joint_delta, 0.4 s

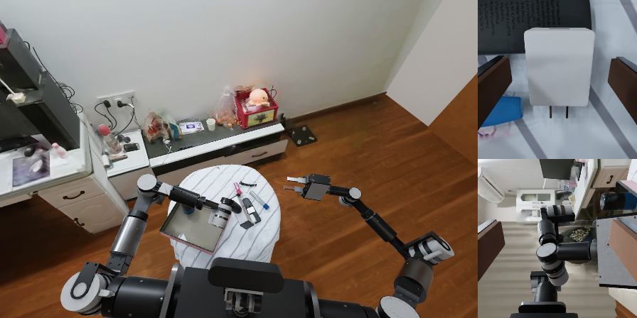R joints -34 47 32 -95 147 44 12, 514 -173 282, 6 100 1, 0 1 -100, 61. L joints -2 92 9 -99 -73 62 -45, 432 -17 45, 19 -36 -91, -88 -48 0, 57. Camera -72 18 1165, 62 4 -78, 10 -99 3

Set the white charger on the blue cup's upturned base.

R500500500500500500500501 L513504512508514491498493
